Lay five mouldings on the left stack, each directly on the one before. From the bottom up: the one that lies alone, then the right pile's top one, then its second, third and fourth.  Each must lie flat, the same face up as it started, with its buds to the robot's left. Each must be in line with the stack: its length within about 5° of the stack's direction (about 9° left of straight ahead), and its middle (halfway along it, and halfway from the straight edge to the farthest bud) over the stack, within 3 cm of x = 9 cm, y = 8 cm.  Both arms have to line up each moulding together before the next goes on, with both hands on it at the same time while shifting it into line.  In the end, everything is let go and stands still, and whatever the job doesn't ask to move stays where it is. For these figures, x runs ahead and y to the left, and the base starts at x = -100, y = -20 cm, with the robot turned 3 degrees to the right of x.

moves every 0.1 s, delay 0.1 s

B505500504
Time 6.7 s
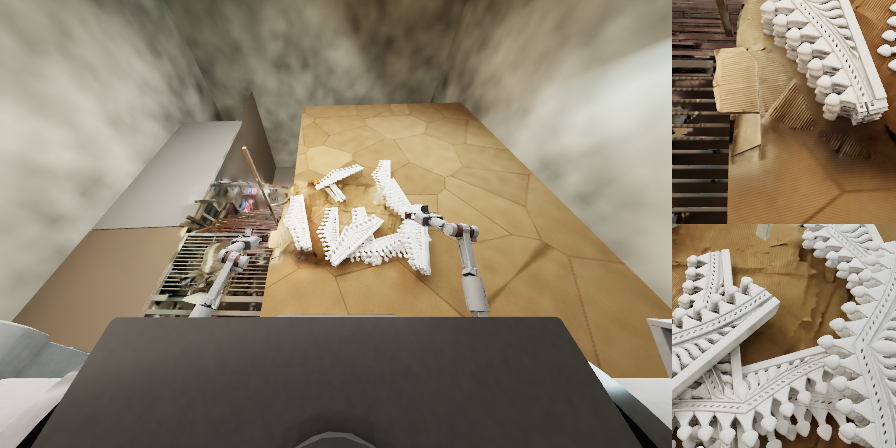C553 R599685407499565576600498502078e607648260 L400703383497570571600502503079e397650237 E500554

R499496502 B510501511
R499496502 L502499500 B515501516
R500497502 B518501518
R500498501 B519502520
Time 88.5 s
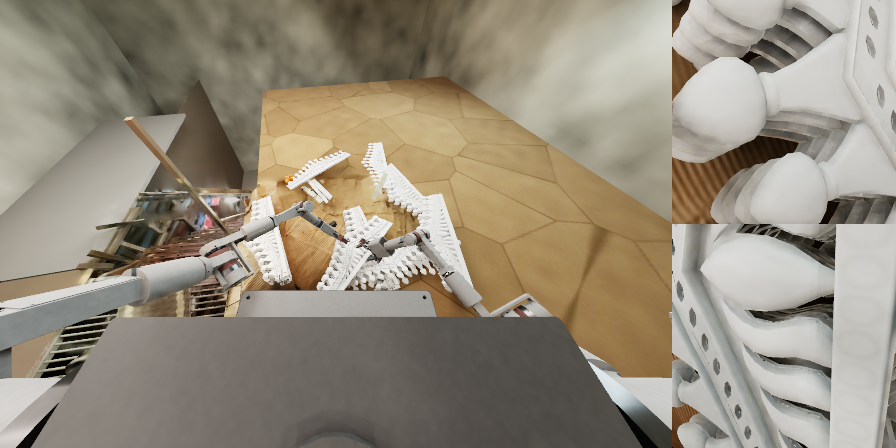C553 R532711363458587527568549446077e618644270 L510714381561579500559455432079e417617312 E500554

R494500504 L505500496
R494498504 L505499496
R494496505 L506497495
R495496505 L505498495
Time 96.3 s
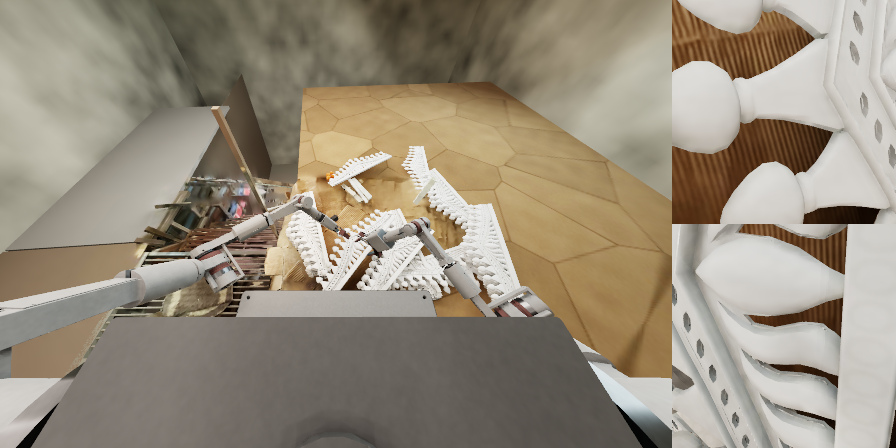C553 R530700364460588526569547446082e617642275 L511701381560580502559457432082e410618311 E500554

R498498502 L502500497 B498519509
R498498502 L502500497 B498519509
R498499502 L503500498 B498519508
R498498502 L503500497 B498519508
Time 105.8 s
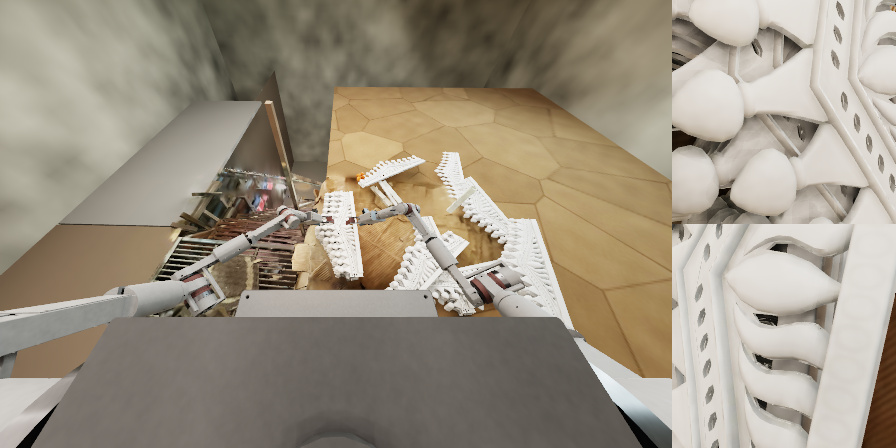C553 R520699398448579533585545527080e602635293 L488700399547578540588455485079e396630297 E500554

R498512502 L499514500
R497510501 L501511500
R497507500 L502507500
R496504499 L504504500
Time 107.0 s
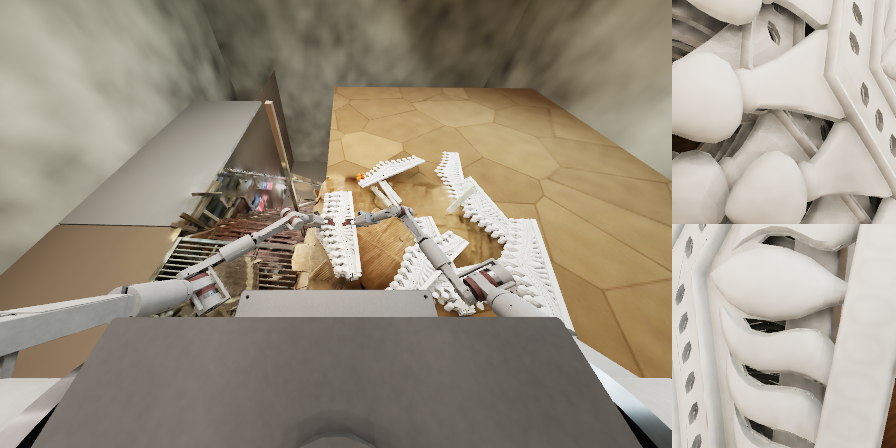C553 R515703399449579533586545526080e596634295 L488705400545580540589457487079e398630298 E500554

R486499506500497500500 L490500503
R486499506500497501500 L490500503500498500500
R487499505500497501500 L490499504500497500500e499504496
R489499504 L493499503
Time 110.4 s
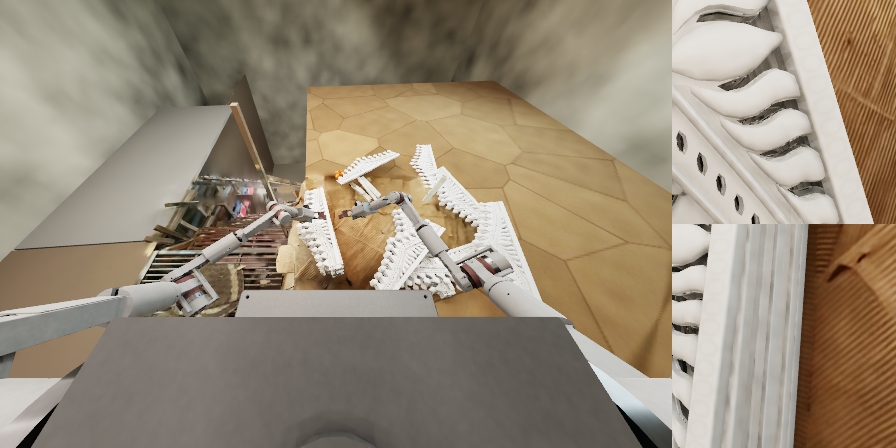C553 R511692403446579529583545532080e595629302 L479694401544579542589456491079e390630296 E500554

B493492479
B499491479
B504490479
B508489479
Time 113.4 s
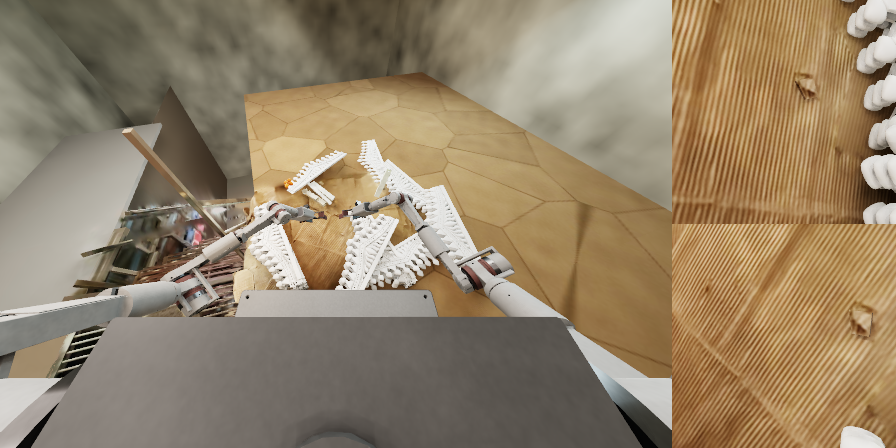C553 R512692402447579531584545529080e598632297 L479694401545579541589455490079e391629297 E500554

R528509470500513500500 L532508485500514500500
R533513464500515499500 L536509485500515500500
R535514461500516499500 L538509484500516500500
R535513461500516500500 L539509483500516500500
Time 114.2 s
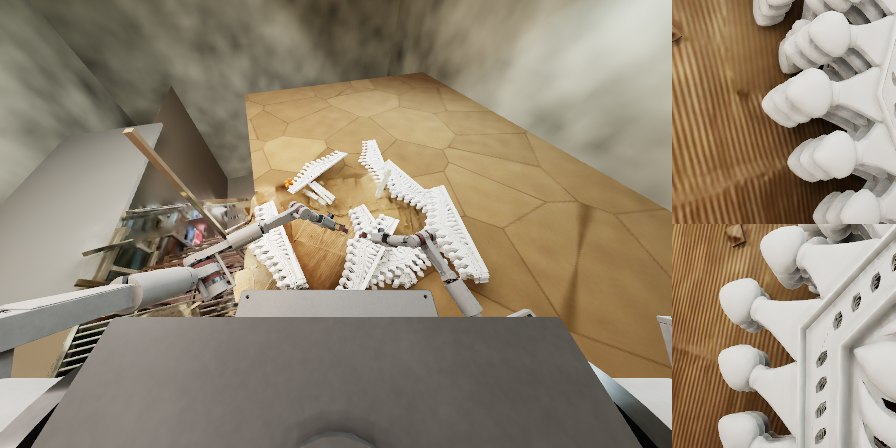C553 R541700372468579553588545487080e615647258 L512703386558580515573456448079e408622307 E500554

R528514467499513500500e510503459 L535510486500513499500
R518516480500508500500 L522513491500508500500
R506519490500503500500 L510516496
R502514496 L504511498
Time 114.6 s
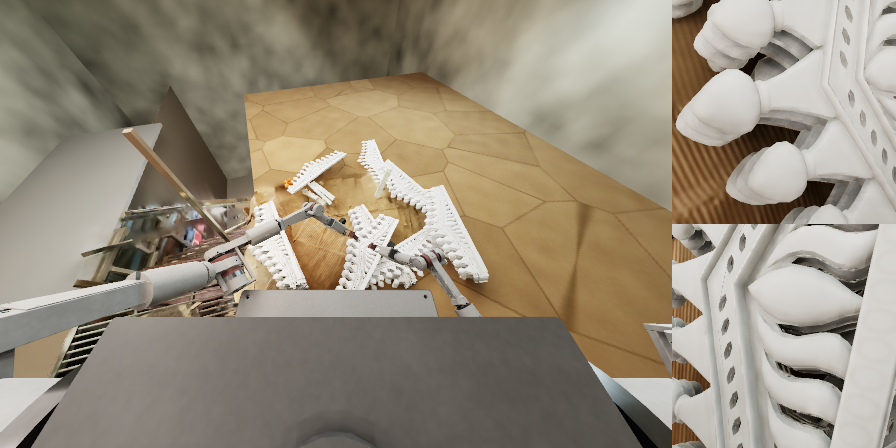C553 R549706363475579557586545476080e618649245 L522708382560580508566456439079e420619309 E500554

R501508498 L501506499
R500503499 L500503500
hold
hold
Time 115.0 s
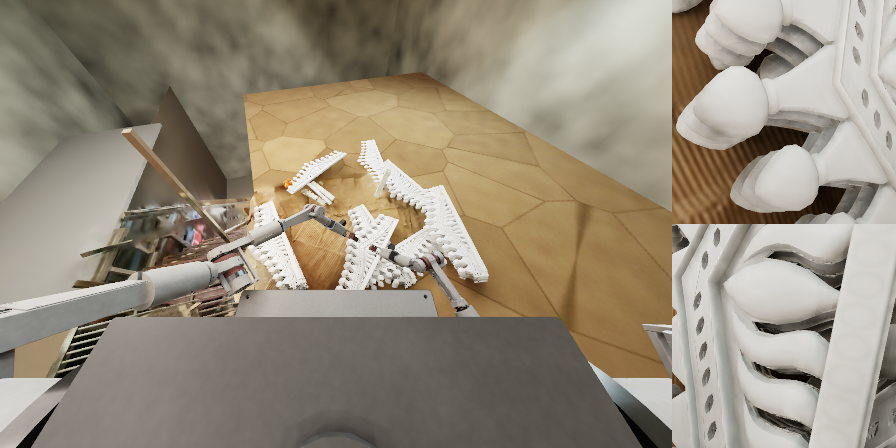C553 R549707363475579557586545475080e618649244 L522710382560580508566456440079e422619309 E500554

hold
R500503500 L502504499500501500500
R499504500 L503506498
R498507500 L504509497
R498509500 L505513497500501499500
R498509500 L504511497
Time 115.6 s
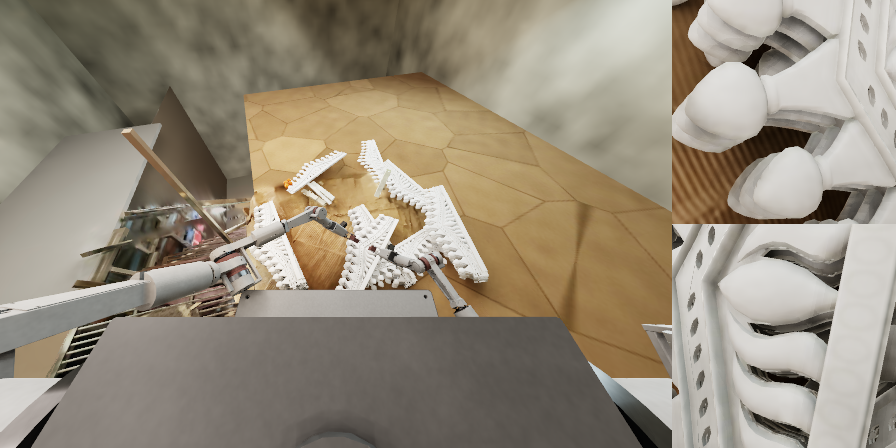C553 R549710363475578557586545475080e617649244 L523714381561579507565456438079e425619309 E500554

R498508501 L502507498
R497505501 L503504499
R497502502 L504503498
R495500503 L505500497
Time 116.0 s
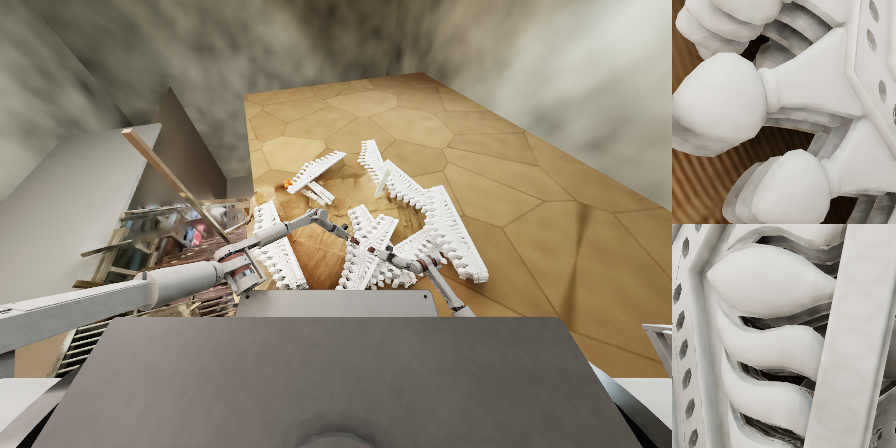C553 R548712363475579557586545475080e616649244 L525716380561579507565455438079e427618309 E500554

R494500503 L505500497
R494498504 L506498497
R494497504 L507497496
R494497503 L505498496
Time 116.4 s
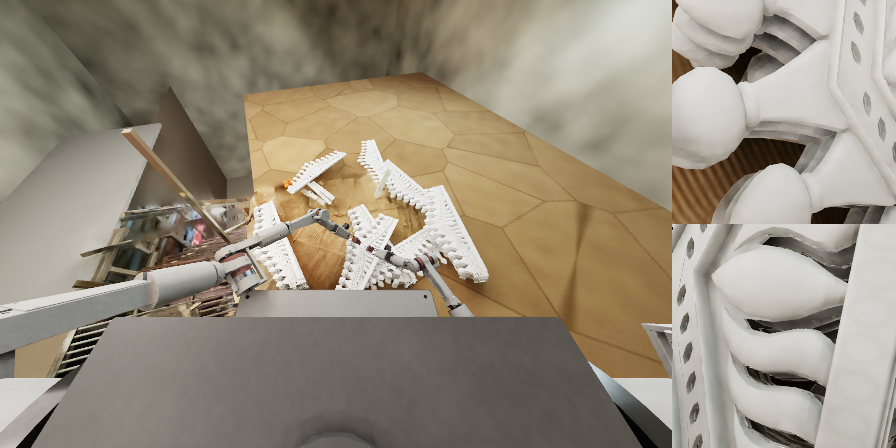C553 R547712365477579556586544474080e614649245 L526715381560580508565457438079e428618309 E500554

R495498502 L504498497
R497498502 L503499498
R497498501 L503500498
R497499501 L503500498
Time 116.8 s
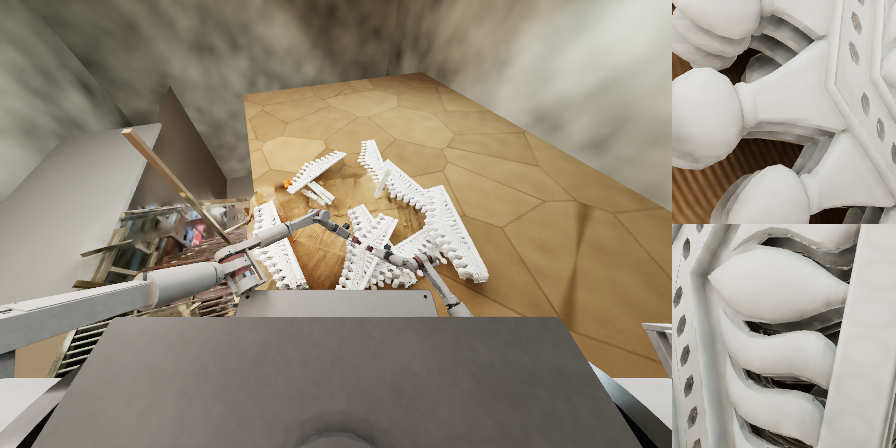C553 R547713365477580556586543474081e614649246 L526715380560580508566457438081e427619308 E500554

R498499501 L503500498
R498498501 L503499498
R498498501 L503499498
R497499501 L503500498
R497499501 L503500498
R497498501 L503499498
R498498501 L503499498
R498499501 L502500498
R497499501 L503499498
R497498501 L503499498
R498496501 L502497498
R498494501 L503495498
R497482501 L503484498
R497472501 L502474498
R497465502 L502467499
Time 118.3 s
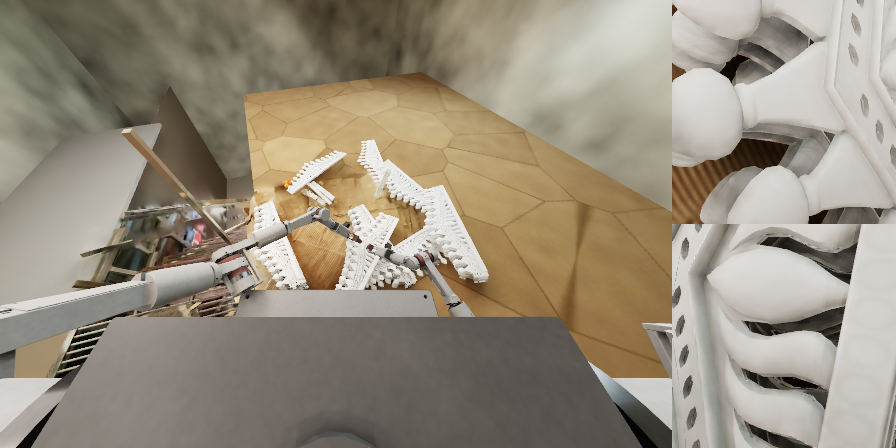C553 R547706365477580555586543473081e614649247 L526708380560580508566457438081e423619309 E500554

R498461502 L502463498
R498469503 L502472499
R497479502 L503481499
R497489501 L503491498
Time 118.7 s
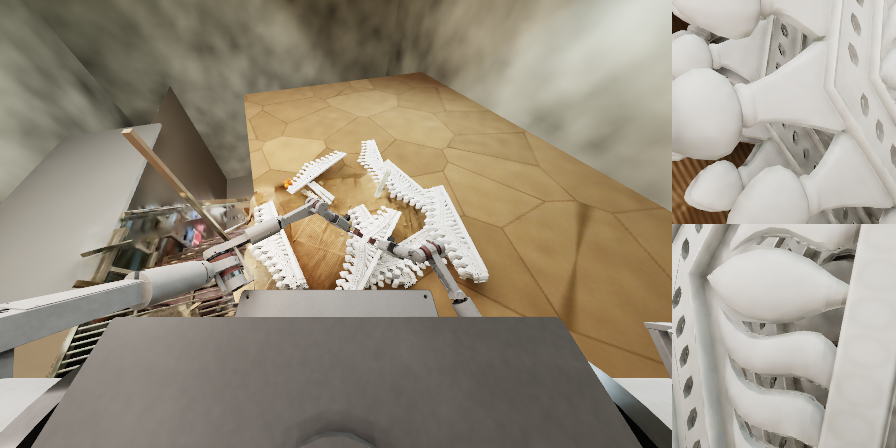C553 R547694365477580556586543473081e614649249 L526696380560580508566457438081e418619310 E500554

R498496502 L502498498
R497498501 L502499498
R497498501 L503499498
R498499501 L503500498
R498498501 L503500498
R497498501 L503499498
R497499501 L503499498
R498499501 L502500498
R498498500 L502500498
R497498500 L503499497
R498499501 L503499497
R498499501 L503500498
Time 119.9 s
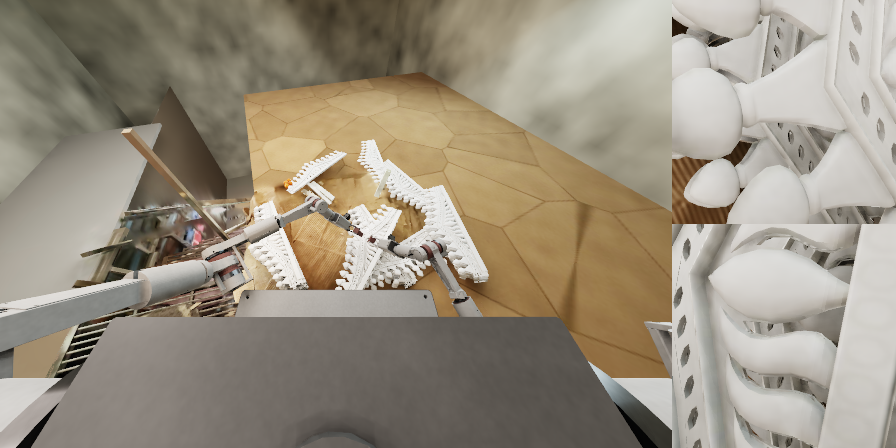C553 R546693365477580556586543474081e614649250 L526695380560580508566457438081e418619310 E500554

R498498501 L503500498
R498499501 L502500498
R497499501 L503499498
R497498501 L503499498 B498500505
R498498501 L503500498 B495501511
R498499501 L503500498 B492502516
R498499501 L503499498 B490503519
R497498500 L503499497 B490503520
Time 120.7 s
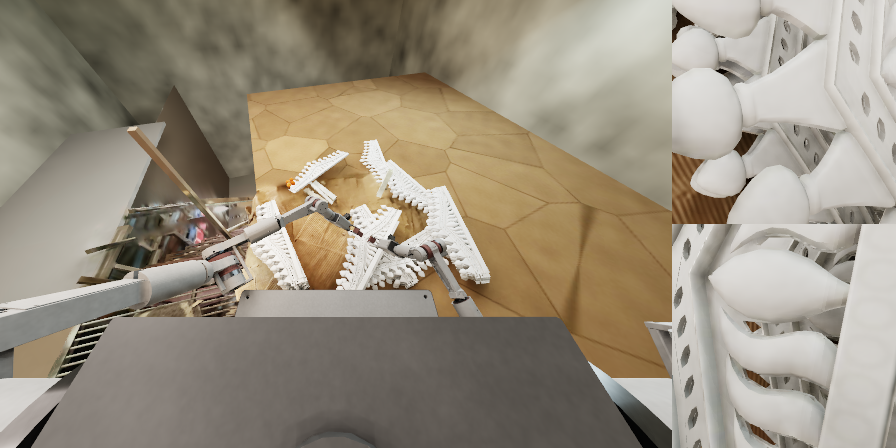C553 R546693365477580556586543474081e614649249 L526696381560580508566457438081e418619310 E500554

R498499500 L503499497 B490503520
R498499501 L503500498 B490503521
R497499501 L503500498 B490503521
R498499501 L503499498 B489504521
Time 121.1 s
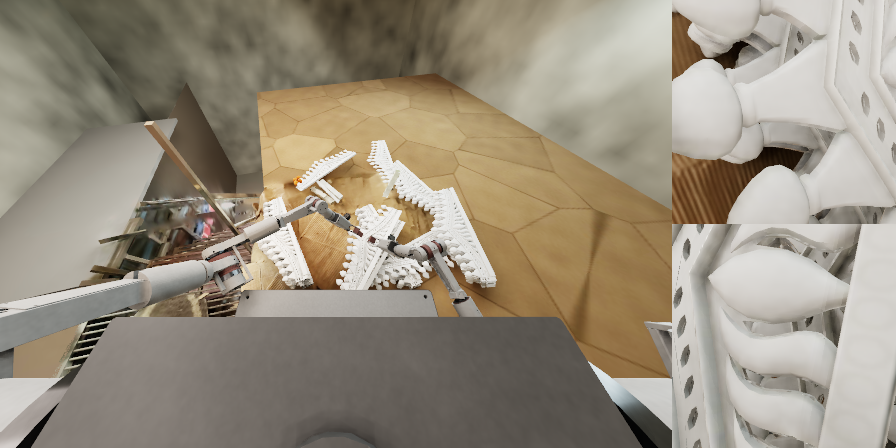C553 R547693365477580556586543474081e614649249 L526696380560580508566457438081e418619310 E500554

R498498501 L503499498 B490504521
R497498501 L503499498 B489504521
R497498501 L502499498 B490503521
R498498501 L503500497 B489503521
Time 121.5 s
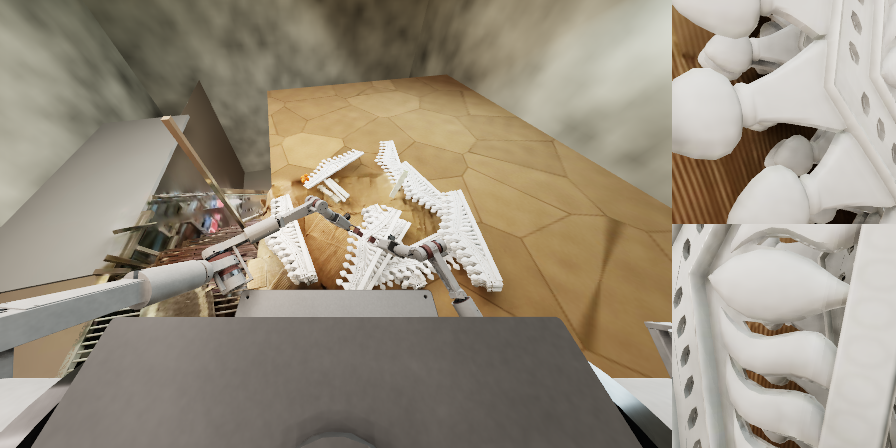C553 R546693365477580556586543474081e614649249 L526695380560580508566457438081e418619310 E500554

R498499501 L503499498 B489503521
R498499501 L503499498 B489503520
R497498501 L503500498 B490504521
R497498500 L503500498 B490504521
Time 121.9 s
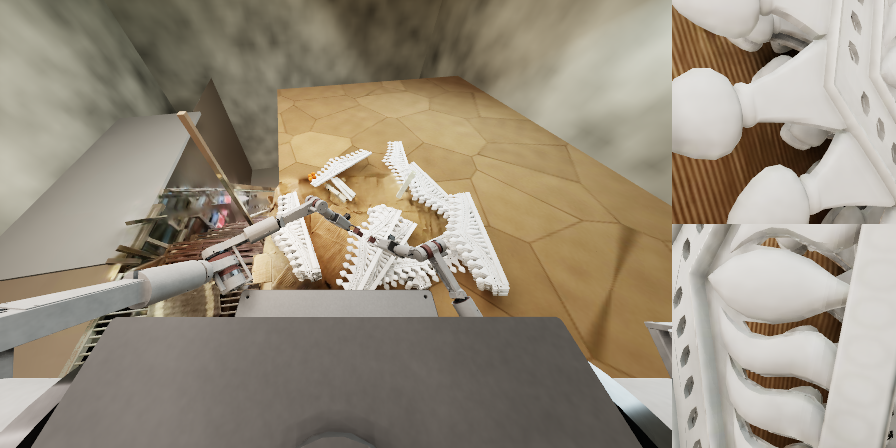C553 R546693365477580556586543474081e614649250 L526695380560580508566457438081e418619310 E500554

R498499501 L503499498 B490504521
R498499501 L503499498 B490503521
R497499500 L503500498 B490503521
R497498501 L503499498 B490503521
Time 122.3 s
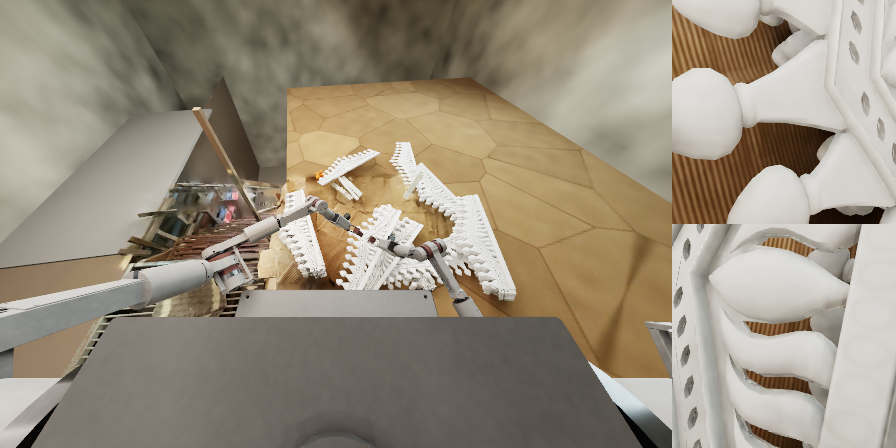C553 R547693365477580556586543474081e614649249 L526696380560580508566457438081e418619310 E500554

R498498501 L502499498 B490503521
R498498501 L502500498 B490504521
R498498501 L503500497 B489504521
R497499501 L503499498 B489504521
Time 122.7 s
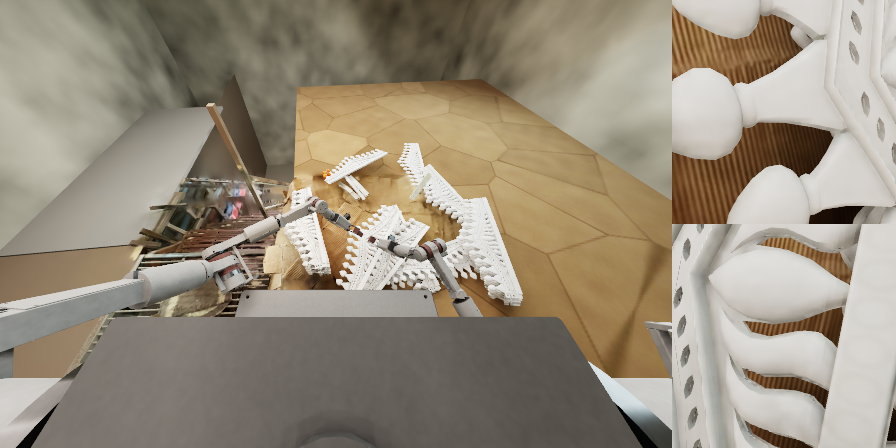C553 R546693365477580556586543474081e614649249 L526695380560580508566457438081e418619310 E500554

R497499501 L503499498 B489503521
R498498501 L503499498 B490503521
R498498501 L503500498 B490503521
R498499501 L503500498 B490504520
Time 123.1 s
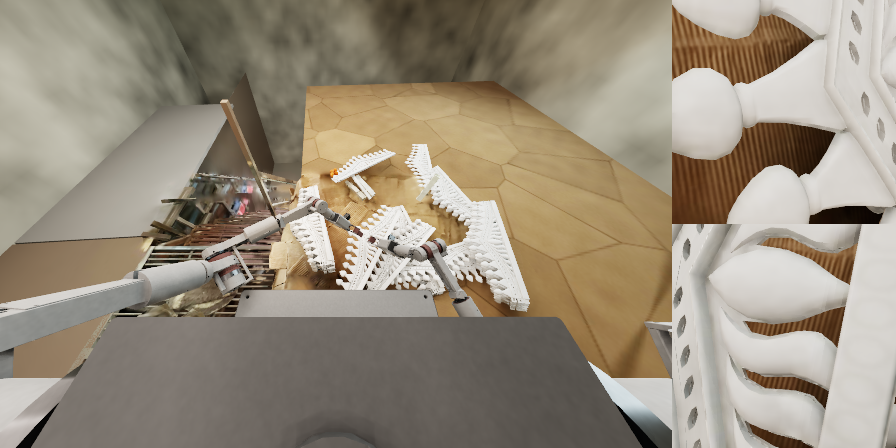C553 R546693365477580556586543474081e614649249 L526696381560580508566457438081e418619310 E500554

R498498501 L503499498 B490504520
R497498500 L503499497 B490504521
R497499500 L502500497 B490503521
R498499501 L502500498 B490503521
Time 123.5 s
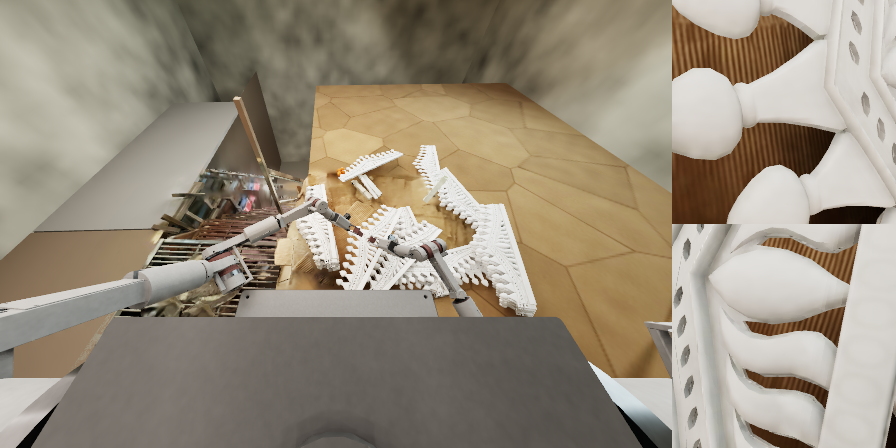C553 R546693365477580556586543474081e614649249 L526695380560580508566457438081e418619310 E500554

R498499501 L503499498 B490503521
R498499501 L503499498 B495503520
R498498501 L503500498 B501503520
R498498501 L503500498 B506503520
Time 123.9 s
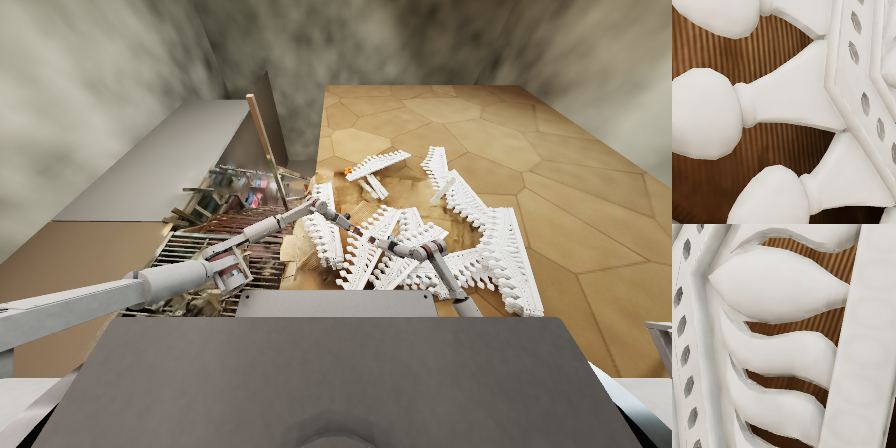C553 R546693365477580556586543474081e614649250 L526695380560580508566457438081e418619310 E500554

R497499501 L503499498 B509503520
R497499501 L503499498 B511502520
R498498501 L503500498 B511502520
R498498501 L503499498 B511502520
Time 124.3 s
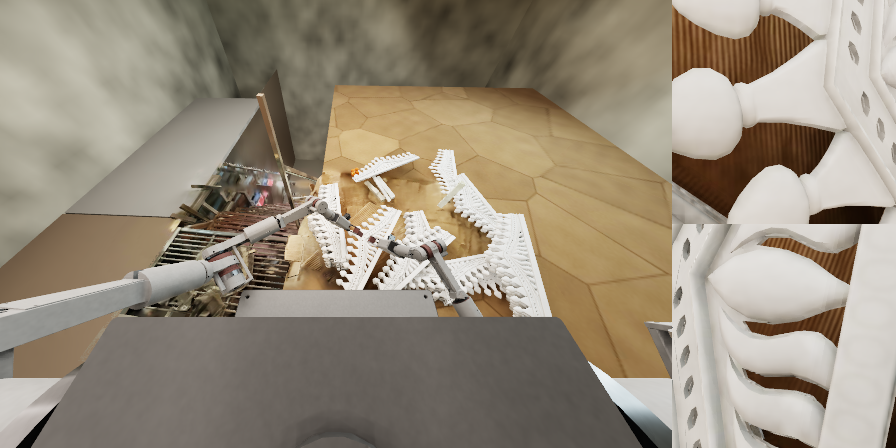C553 R546693365477580556586543474081e614649249 L526696380560580508566457438081e418619310 E500554

R498499501 L502499498 B511502520
R497499501 L502500498 B512502519
R497498500 L503500497 B509502514
R498498500 L503499498 B506501509
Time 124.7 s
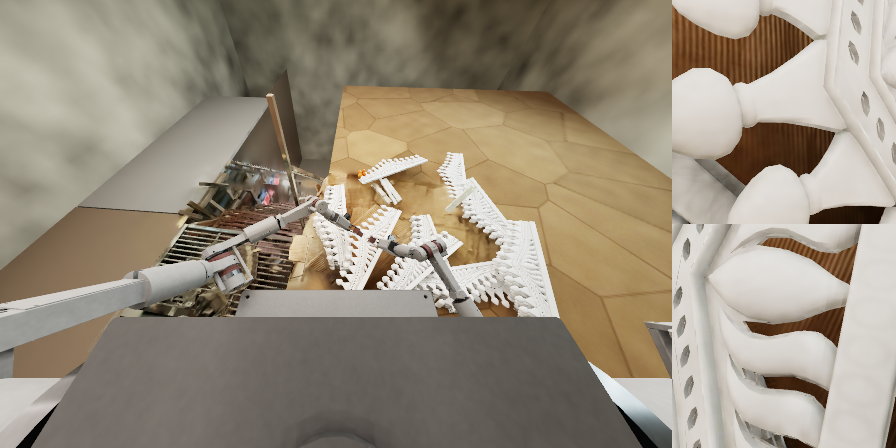C553 R546693365477580556586543474081e614649249 L526695380560580508566457438081e418619310 E500554

R498499501 L503499498
R498499501 L503500498
R498499501 L503500498
R498498501 L503499497
